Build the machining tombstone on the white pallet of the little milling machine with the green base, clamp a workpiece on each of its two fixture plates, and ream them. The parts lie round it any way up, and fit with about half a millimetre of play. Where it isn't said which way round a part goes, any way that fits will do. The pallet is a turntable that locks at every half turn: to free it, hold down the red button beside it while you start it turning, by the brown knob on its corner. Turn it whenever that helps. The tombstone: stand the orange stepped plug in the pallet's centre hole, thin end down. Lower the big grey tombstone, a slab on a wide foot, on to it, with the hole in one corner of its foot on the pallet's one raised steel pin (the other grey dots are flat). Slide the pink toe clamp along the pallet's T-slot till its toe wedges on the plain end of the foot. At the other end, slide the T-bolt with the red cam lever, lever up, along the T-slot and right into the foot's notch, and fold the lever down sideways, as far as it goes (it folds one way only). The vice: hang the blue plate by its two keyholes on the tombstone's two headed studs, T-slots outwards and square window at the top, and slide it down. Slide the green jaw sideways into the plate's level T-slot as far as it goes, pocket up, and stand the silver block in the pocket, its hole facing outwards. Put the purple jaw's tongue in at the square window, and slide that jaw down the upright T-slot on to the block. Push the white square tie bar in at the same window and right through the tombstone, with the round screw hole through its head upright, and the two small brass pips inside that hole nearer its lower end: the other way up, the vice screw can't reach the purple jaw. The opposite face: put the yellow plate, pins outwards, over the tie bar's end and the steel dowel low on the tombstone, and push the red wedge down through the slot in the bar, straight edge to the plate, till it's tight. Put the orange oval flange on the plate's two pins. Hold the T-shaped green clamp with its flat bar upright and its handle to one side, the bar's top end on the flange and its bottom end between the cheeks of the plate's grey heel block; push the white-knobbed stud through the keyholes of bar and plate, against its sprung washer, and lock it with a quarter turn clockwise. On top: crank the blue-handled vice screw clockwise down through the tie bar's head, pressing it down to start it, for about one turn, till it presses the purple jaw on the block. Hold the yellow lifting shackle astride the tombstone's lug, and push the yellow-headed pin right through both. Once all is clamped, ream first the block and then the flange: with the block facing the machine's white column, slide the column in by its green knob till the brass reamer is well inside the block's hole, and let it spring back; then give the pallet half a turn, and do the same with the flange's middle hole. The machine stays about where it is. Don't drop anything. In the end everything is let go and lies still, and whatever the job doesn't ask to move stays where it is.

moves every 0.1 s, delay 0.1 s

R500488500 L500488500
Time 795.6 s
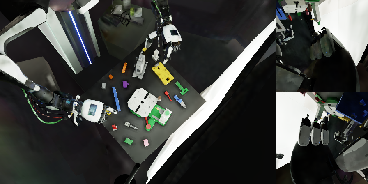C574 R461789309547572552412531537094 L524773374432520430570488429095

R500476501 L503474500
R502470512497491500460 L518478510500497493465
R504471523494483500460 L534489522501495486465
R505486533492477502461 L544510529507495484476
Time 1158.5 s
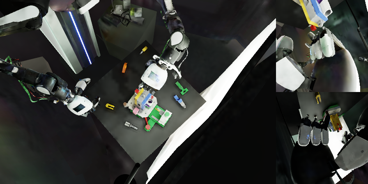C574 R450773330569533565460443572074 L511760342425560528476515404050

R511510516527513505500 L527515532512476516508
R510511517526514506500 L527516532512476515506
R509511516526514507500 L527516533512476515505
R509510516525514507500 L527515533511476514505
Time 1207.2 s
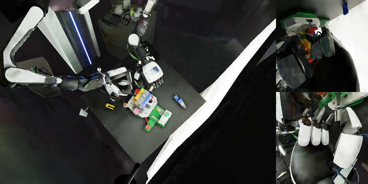C574 R489793334528592474435498424016 L507794337449549430581501441012

R504501499
R504500499
R503499499
R504499498
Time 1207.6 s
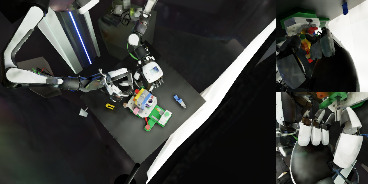C574 R490793333528592474435498424016 L507794337449549430581501441012

R506500496
R506501496
R505501498
R504501499
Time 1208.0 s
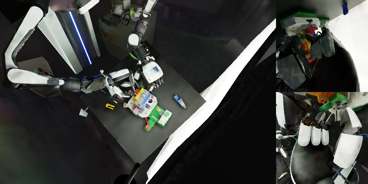C574 R492793332528592474436498424016 L507794337449549430581501441012

R504501498
R505500497
R504500497
R504500498
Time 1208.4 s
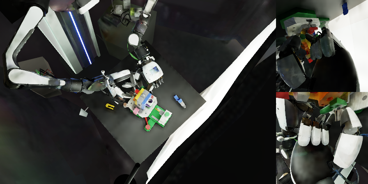C574 R494793331528592474436498423016 L507794337449549430581501441012

R502501499
hold
hold
hold
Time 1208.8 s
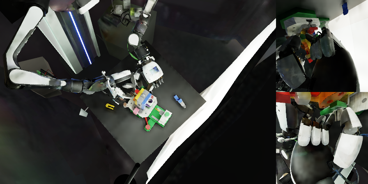C574 R494793331528592474436498423016 L507794337449549430581501441012

R501499497
R501498494499500501490
R502497492498501500490
R502497492
R502498493
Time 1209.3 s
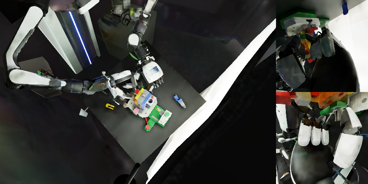C574 R494793331528593475436498423016 L507794337449549430581501441012

R501498493
R501498493504501495490
R501498493511501491490
R501498493514501489490
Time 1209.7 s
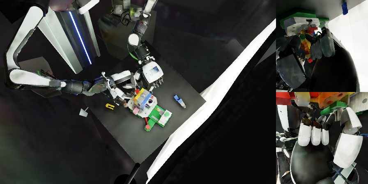C574 R494793331531593480436505423016 L507794337449549430581501442012

R501498493514501489490
R501498493514502488490
R501498493515502488490
R501498493515501488490
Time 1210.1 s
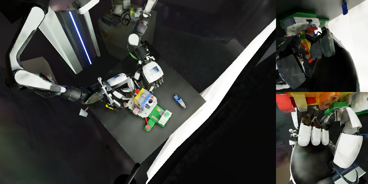C574 R494793331545589499438530427016 L507794337449549430581501442012

R501498492514501488490
R501499494515501488490
R500500496515501488490
R500500496515502488490
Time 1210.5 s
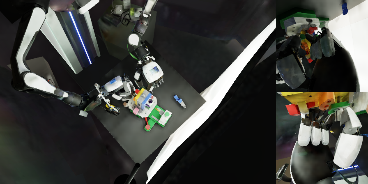C574 R494793330557580517445553436016 L507794337449549430581501442012

R500500495515502489490
R501500495512501491490
R501500495508501493490
R501500495504502496490
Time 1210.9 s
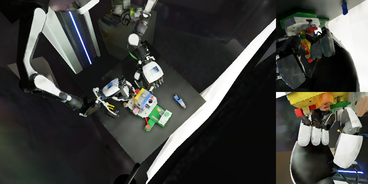C574 R494793330567568531453571448016 L507794337449549430581501442012

R501500496
R501499496
R501498495
R500498495
